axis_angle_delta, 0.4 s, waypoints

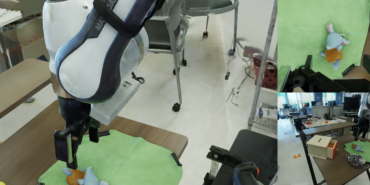R 599 34 99, -1 1 -100, -17 98 1, 89. Camera 207 425 601, 46 -71 -54, -84 -54 0

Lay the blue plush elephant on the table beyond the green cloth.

position: 1.1 0.6 -6.7; rotation: -0.44 -0.17 0.88 1.2
